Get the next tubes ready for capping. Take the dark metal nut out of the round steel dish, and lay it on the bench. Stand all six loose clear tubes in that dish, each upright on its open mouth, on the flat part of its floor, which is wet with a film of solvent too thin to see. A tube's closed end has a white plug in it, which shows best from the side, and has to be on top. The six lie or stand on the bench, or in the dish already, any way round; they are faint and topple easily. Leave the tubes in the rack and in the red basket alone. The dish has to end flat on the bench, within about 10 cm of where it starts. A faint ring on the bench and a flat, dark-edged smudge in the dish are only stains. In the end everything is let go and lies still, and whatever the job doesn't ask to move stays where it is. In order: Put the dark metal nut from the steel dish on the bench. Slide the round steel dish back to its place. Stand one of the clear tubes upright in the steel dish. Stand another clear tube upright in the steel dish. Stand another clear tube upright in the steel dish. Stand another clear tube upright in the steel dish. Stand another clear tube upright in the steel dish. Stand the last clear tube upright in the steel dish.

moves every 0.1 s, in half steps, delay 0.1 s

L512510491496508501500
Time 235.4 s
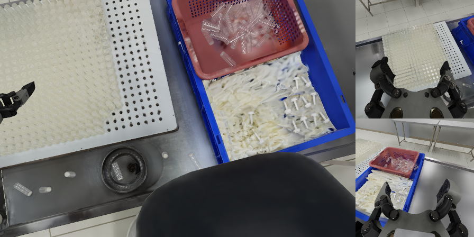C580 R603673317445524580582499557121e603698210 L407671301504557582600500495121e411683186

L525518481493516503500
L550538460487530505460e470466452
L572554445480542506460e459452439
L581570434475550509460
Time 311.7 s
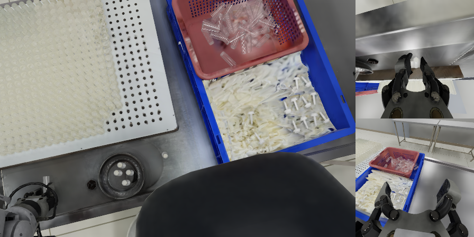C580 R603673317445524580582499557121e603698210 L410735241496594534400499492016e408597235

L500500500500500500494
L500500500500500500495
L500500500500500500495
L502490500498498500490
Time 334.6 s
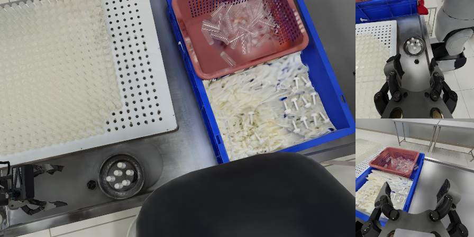C580 R603673317445524580582499557121e603698210 L434702245586550511513501401070e395597211

hold
hold
hold
hold
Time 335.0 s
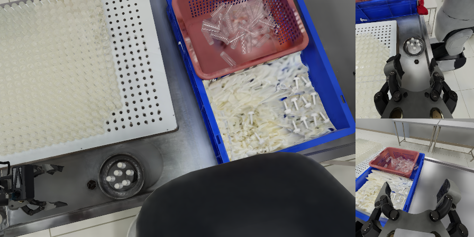C580 R603673317445524580582499557121e603698210 L434702245586550511513500401070e395597211

hold
hold
hold
hold
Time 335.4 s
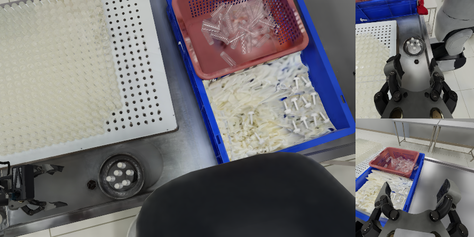C580 R603673317445524580582499557121e603698210 L434702245586550511512500401070e395597211

done
